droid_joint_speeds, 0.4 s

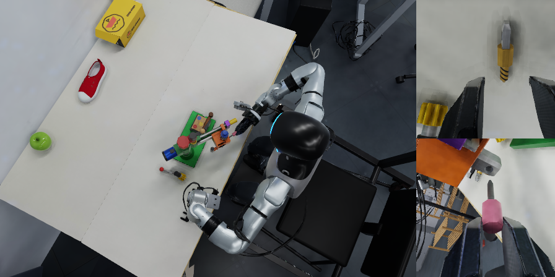R joints -29 -75 59 -28 105 8 27, 189 -35 87, 26 95 -20, 42 -29 -86, 12. L joints -24 84 -18 -5 34 -56 -61, 217 270 48, 12 4 -99, -29 96 0, 32. Camera 156 274 1159, 11 -21 -97, -88 -47 0

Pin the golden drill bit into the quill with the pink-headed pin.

[0.00, 0.00, 0.00, 0.00, 0.00, 0.00, 0.00, 1.00, 0.00, -0.09, -0.02, 0.06, 0.13, -0.01, 0.05, 0.61]
